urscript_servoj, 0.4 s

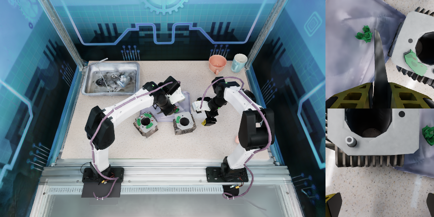R joints 7 97 69 -62 -27 -96, 288 -193 104, -5 46 -89, 97 22 6, 92. L joints -47 109 97 -56 2 11, 296 -29 154, 22 -29 -93, -85 -52 -4, 17. Camera -169 2 960, 50 1 -86, 0 -100 -1
servoj([0.1210, 1.6895, 1.2117, -1.0815, -0.4751, -1.6722]) # right
rq_move(3) # right
servoj([-0.8277, 1.9079, 1.6909, -0.9843, 0.0408, 0.1855]) # left
rq_move(208) # left

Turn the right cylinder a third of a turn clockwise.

servoj([0.1385, 1.7029, 1.1828, -1.1014, -0.5118, -1.6531]) # right
rq_move(0) # right
rq_move(255) # left
